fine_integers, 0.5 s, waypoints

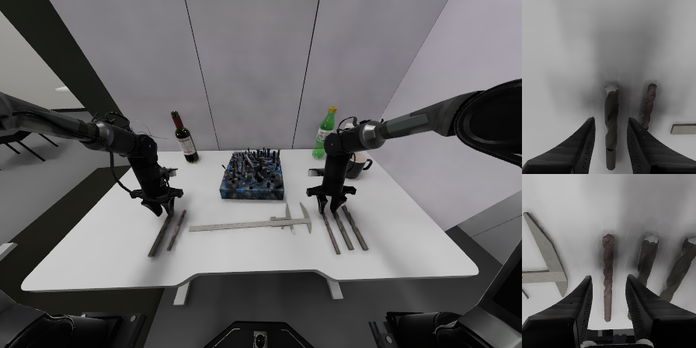R 290 -228 41, -28 -2 -96, 3 -100 2, 31. L 283 302 43, -25 0 -97, 2 -100 0, 30. Camera 17 -11 456, 73 0 -68, 0 -100 0
28974,-22782,4146,30890,459,-4469,3149,28269,30159,4326,-31152,-281,3903,2972

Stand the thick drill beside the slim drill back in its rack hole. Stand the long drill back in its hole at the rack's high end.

28787,-22821,1056,30928,500,-4395,3010,28005,30101,1351,-31156,-365,3901,2998
